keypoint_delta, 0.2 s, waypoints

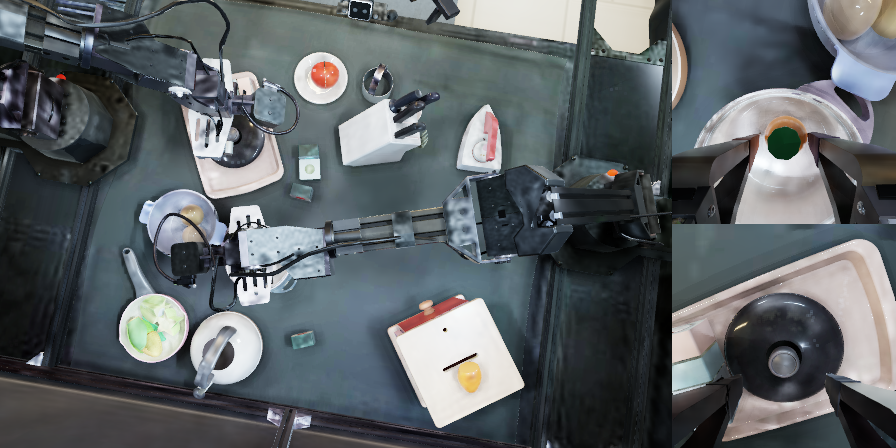R -189 724 235, 1 100 0, -7 0 -100, 59. L -145 756 12, -20 98 -3, -13 0 99, 39. Camera 785, 0 100 10, 100 0 0

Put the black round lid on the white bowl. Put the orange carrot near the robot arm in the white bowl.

R500500500500500505500500496 L509468500499500504501499495
